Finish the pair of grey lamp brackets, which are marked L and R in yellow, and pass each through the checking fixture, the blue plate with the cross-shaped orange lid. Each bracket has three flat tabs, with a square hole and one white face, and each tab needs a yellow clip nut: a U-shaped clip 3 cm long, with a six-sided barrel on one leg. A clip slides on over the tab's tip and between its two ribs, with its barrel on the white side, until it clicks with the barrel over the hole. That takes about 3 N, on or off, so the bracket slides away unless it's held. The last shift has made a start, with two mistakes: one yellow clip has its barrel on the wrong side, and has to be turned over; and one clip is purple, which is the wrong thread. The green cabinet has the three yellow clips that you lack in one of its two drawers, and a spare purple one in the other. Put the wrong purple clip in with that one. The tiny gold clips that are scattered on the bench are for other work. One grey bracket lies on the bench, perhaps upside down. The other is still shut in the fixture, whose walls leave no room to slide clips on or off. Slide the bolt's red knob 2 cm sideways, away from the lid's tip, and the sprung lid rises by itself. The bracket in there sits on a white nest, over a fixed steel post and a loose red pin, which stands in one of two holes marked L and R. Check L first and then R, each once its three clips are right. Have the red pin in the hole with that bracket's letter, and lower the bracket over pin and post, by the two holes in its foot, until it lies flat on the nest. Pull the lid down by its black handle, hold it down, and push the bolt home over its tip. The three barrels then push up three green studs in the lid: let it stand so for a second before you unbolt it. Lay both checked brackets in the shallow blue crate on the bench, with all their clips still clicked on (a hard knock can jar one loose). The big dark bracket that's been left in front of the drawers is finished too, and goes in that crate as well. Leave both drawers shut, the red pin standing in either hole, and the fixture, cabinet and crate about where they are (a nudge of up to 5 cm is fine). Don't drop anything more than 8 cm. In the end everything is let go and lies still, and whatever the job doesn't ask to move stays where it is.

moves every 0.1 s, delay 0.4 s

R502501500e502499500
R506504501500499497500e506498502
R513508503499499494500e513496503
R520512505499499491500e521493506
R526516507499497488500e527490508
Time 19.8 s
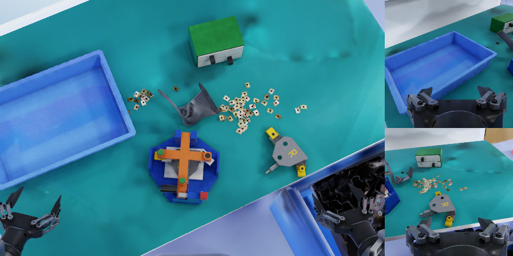C574 R582784295475559577596503529090e584739150 L416782294516558580598502478090e423734145

R531518508499496485500e532487510
R536518511500495483500e536484514
R539517514500494481500e540481517
R543516518501493479500e543478522
R543512523502491477500e545475527
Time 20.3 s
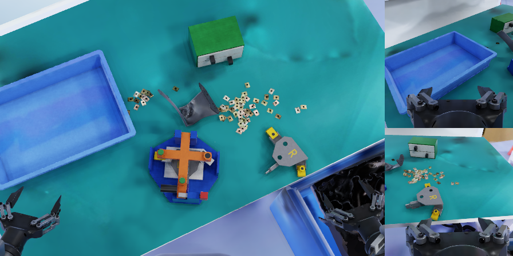C574 R591789297482563575594488532090e593736153 L416782294516558580598502478090e423734145

R543509527502489476500e546472533
R540503533504487475500e545470539
R537499539505485474500e543467545
R529496543505483474500e540466551
R520492549507480475500e536464557
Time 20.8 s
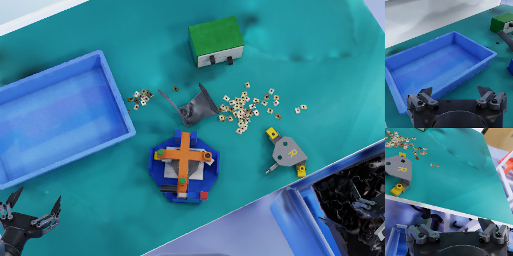C574 R612795307497566575578454543090e614725163 L416782294516558580598502478090e423734145

R509489552507477476500e530464562
R499489553507476476500e524463566
R486487555508473478500e517464571
R473490552507471480500e509465573
R464491549507470481500e501467575
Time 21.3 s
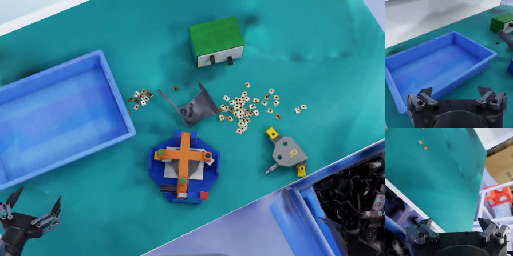C574 R627791329501557582532422553090e635708188 L416782294516558580598502478090e423734145

R452493545506468482500e493470576
R445497539505467484500e486472576
R438501531503467486500e478475575
R434505523502467487500e471479572
R431508515501467489500e465482569
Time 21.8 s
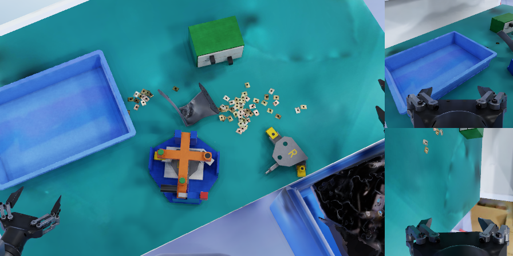C574 R614784357476548584474413543090e642691224 L416782294516558580598502478090e423734145

R432511508499468490500e460486564
R433513502498469490500e456489559
R435512497497470491500e453492553
R439513492496472491500e451495547
R444513489496474492500e450497541
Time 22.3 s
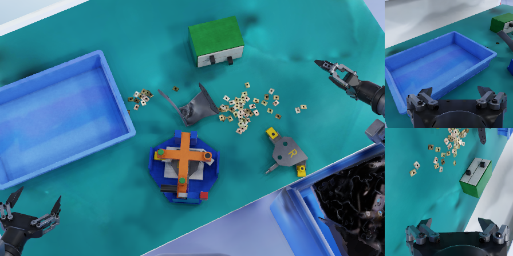C574 R575786371439555557437423507090e627679264 L416782294516558580598502478090e423734145

R447512486496477493500e451499535
R453512485495479493500e453501529
R458510485495481494500e456502524
R463508487496484494500e459503520
R469508487497486495500e464502515
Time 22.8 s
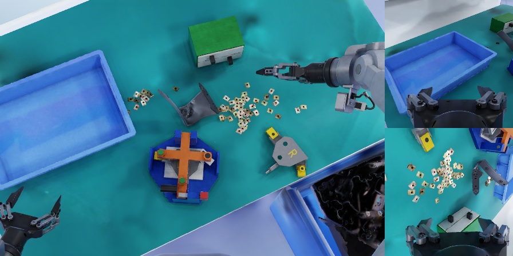C574 R546791367428566522430431480090e606676287 L416782294516558580598502478090e423734145

R473506488497488496500e469503512
R480506490498491496500e476502508
R486503493499494497500e483501505
R492502495499496498500e490501503
R498501498e496501501
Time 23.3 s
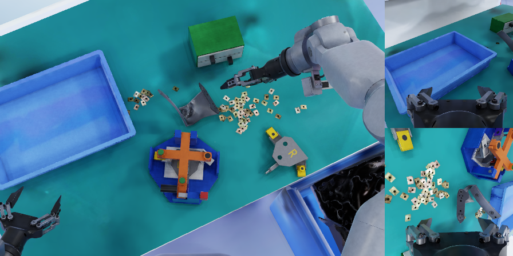C574 R525795360432573494433435464090e586677299 L416782294516558580598502478090e423734145

hold
hold
hold
hold
R499500500500500500460
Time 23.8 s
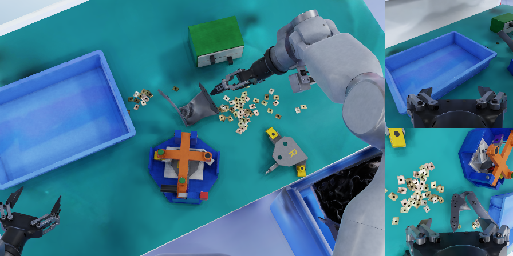C574 R520796358436576488433437460090e580678301 L416782294516558580598502478090e423734145

R499500500500500500460
R500500500500500500465
R500500500500500500484
R500500500500500500494
hold
hold
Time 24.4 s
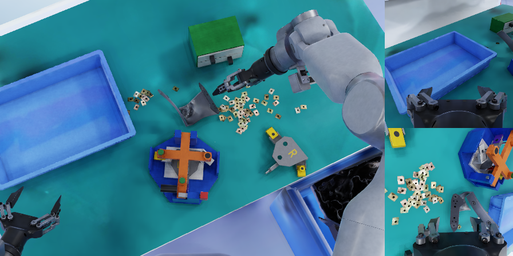C574 R520796358436576488433437460051e580678301 L416782294516558580598502478090e423734145

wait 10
R491508500500499500500
R483515500500498501500
R481517498
R485515499500499500500
R488513499
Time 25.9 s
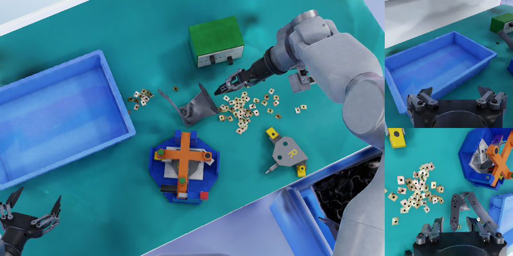C574 R520796358436576488433437460045e579678301 L416782294516558580598502478090e423734145

R487513498
R494508499
R498502500
R500499502500500501463
R500499502500500501463
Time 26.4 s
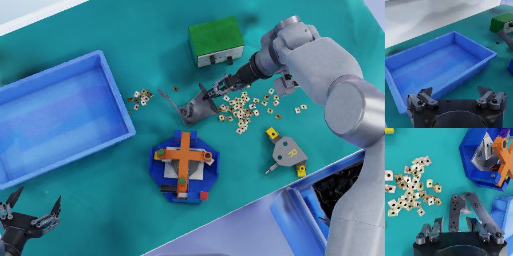C574 R512804357436576486434437459045e574684303 L416782294516558580598502478090e423734145

R500500501500500500474
R500500500500500500483
R500500500500500500483
R500500500501500500483
hold
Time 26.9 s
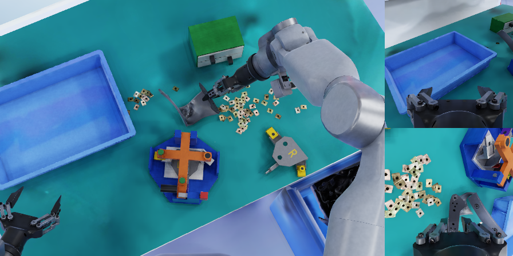C574 R511805357435575485435436459026e574686304 L416782294516558580598502478090e423734145

hold
R500489501
R501478501
R491464501500504499490
R482458498500507499490
R470466493500508499490
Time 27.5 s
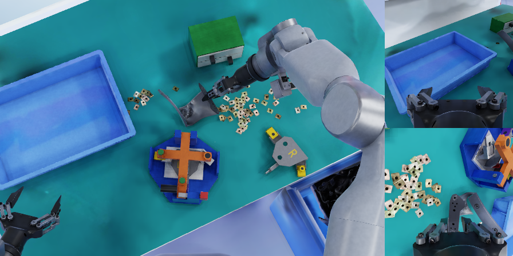C574 R511805357436575486435436458026e574684303 L416782294516558580598502478090e423734145

R467479491500510499490e493470493
R464487488499511498490
R476491490499507498490
R475491491500507499490
R471492494500511499490e501492497
